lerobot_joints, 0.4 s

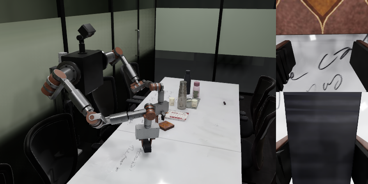R joints -38 66 61 -61 51 103 -94, 554 -273 74, -10 17 -98, 87 49 -1, 44. L joints -131 -95 132 -69 -25 102 -23, 526 160 38, -2 0 -100, -52 -85 1, 58. Camera 987 -1615 943, -32 88 -34, 94 34 0
{"right_j1.pos": -38.5, "right_j2.pos": 65.6, "right_j3.pos": 61.4, "right_j4.pos": -60.8, "right_j5.pos": 51.3, "right_j6.pos": 103.0, "right_j7.pos": -93.6, "right_grip.pos": 60, "left_j1.pos": -131.2, "left_j2.pos": -94.9, "left_j3.pos": 131.8, "left_j4.pos": -68.8, "left_j5.pos": -25.3, "left_j6.pos": 102.4, "left_j7.pos": -22.8, "left_grip.pos": 81}

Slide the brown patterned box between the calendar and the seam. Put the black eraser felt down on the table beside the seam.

{"right_j1.pos": -38.6, "right_j2.pos": 72.1, "right_j3.pos": 63.6, "right_j4.pos": -60.6, "right_j5.pos": 43.5, "right_j6.pos": 99.6, "right_j7.pos": -65.9, "right_grip.pos": 0, "left_j1.pos": -134.9, "left_j2.pos": -87.7, "left_j3.pos": 128.8, "left_j4.pos": -80.1, "left_j5.pos": -31.9, "left_j6.pos": 113.2, "left_j7.pos": -14.7, "left_grip.pos": 100}
